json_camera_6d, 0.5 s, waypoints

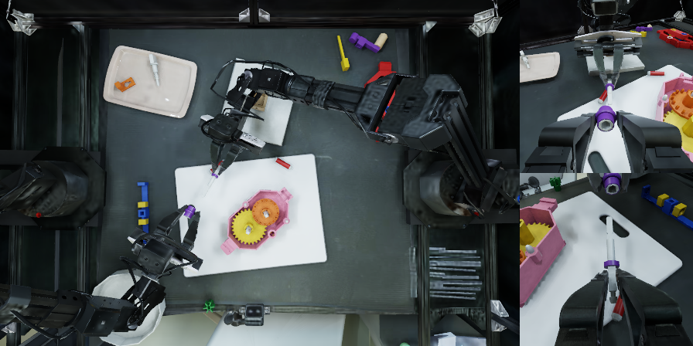R -99 -8 642, -41 86 30, -89 -45 6, 7. L -154 87 597, 40 -79 46, 89 45 0, 21. Camera 701, 1 -3 -100
{"right": {"position": [-0.099, -0.008, 0.642], "rotation": [-0.188, 0.244, -0.952, -0.893, -0.445, 0.062], "gripper": 0.007}, "left": {"position": [-0.154, 0.087, 0.597], "rotation": [0.207, -0.415, -0.886, 0.894, 0.447, -0.001], "gripper": 0.021}}

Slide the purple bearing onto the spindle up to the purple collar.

{"right": {"position": [-0.101, -0.010, 0.634], "rotation": [-0.168, 0.253, -0.953, -0.894, -0.446, 0.039], "gripper": 0.000}, "left": {"position": [-0.154, 0.087, 0.597], "rotation": [0.207, -0.416, -0.886, 0.894, 0.447, -0.001], "gripper": 0.000}}
